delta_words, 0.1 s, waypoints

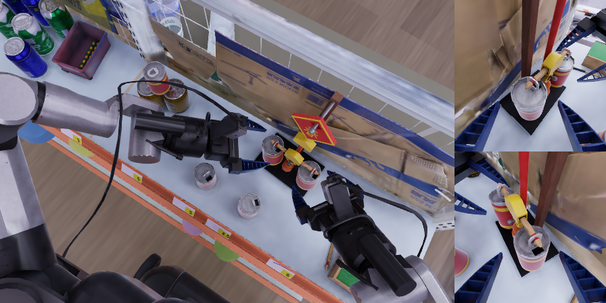R 201 754 152, -26 61 75, 92 -8 38, 85. L 84 753 241, 92 39 0, 4 -11 -99, 84. Camera 843, 0 96 29, 100 0 0

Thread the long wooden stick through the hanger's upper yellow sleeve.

R right 2 up 3 near 1 tipaway 0 close 1 L left 2 up 1 tipaway 0 open 1
